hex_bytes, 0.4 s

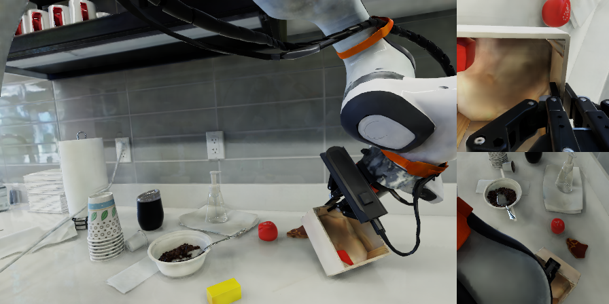R 230 200 536, -25 65 72, -23 -76 60, 6. Camera 333, -1 11 99, 100 7 0

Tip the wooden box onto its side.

6BC7696F54BE6708CAFFB
